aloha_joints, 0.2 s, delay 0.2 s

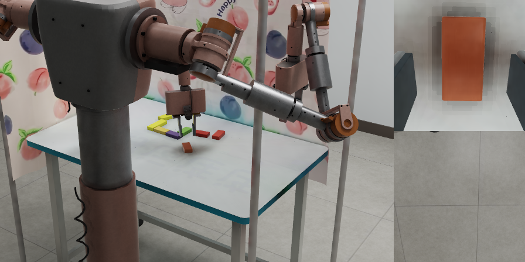R joints 142 -40 -95 -118 90 148 -39, 260 -488 325, -1 -1 -100, 100 -2 -1, 78. L joints -127 -103 153 -68 -39 91 69, 432 2 69, -14 -16 -98, -73 69 -1, 43. Camera -1244 -1203 1015, 75 52 -41, 57 -82 0
[-2.218, -1.791, 2.668, -1.188, -0.676, 1.597, 1.206, 0.55, 2.481, -0.692, -1.661, -2.060, 1.576, 2.579, -0.689, 1.00]

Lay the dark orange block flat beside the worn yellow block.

[-2.181, -1.803, 2.647, -1.137, -0.638, 1.559, 1.260, 0.55, 2.481, -0.692, -1.661, -2.060, 1.576, 2.579, -0.689, 1.00]
